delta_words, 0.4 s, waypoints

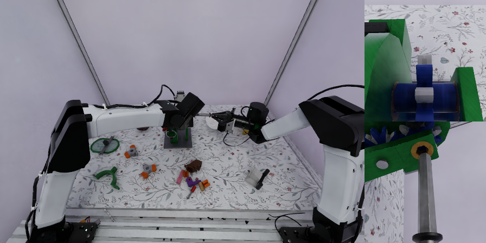R 148 430 519, -89 5 45, 8 -96 27, 14. L -15 422 493, -2 60 80, 100 1 2, 10. Camera 598, -1 67 74, 100 2 0

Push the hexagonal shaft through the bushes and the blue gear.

R right 0 close 14 L right 1 up 1 near 3 tipnear 1 close 10
